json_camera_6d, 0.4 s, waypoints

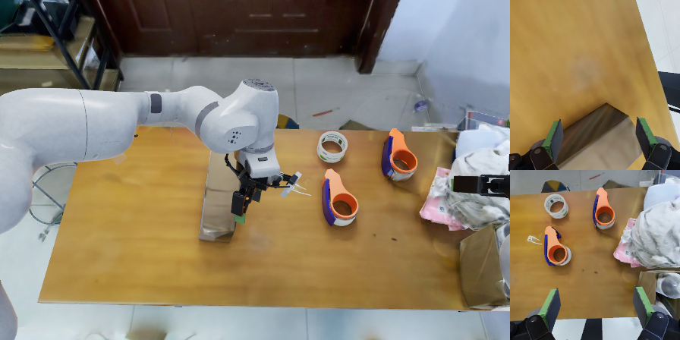R 406 27 630, -1 1 100, 100 4 1, 87. L -16 106 896, -7 81 58, -43 50 -75, 88. Camera 954, 0 -47 -88
{"right": {"position": [0.406, 0.027, 0.630], "rotation": [0.042, -0.999, 0.008, 0.999, 0.042, 0.008], "gripper": 0.087}, "left": {"position": [-0.016, 0.106, 0.896], "rotation": [0.902, 0.300, -0.311, -0.427, 0.503, -0.751], "gripper": 0.088}}

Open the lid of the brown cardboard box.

{"right": {"position": [0.405, 0.027, 0.630], "rotation": [0.042, -0.999, 0.008, 0.999, 0.042, 0.008], "gripper": 0.088}, "left": {"position": [-0.009, 0.114, 0.916], "rotation": [0.900, 0.303, -0.314, -0.431, 0.515, -0.741], "gripper": 0.088}}
